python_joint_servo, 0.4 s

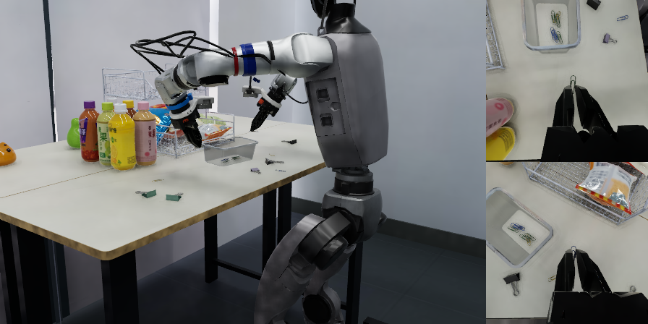R joints -46 -51 27 -7 75 68 -14, 322 -136 71, 49 28 -83, 49 -87 -1, 7. L joints -80 60 -80 27 -31 -2 -72, 303 133 74, -10 -43 -89, -98 21 1, 7. Camera -522 1077 351, 57 -78 -25, -81 -59 0
right.servo_j([-0.807, -0.889, 0.466, -0.127, 1.305, 1.188, -0.242])
right.gripper.move(0.007)
left.servo_j([-1.391, 1.039, -1.399, 0.469, -0.546, -0.031, -1.253])
left.gripper.move(0.007)

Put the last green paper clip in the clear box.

right.servo_j([-0.932, -0.836, 0.508, -0.195, 1.340, 1.266, -0.223])
right.gripper.move(0.000)
left.servo_j([-1.423, 1.005, -1.330, 0.309, -0.713, 0.219, -1.130])
left.gripper.move(0.000)
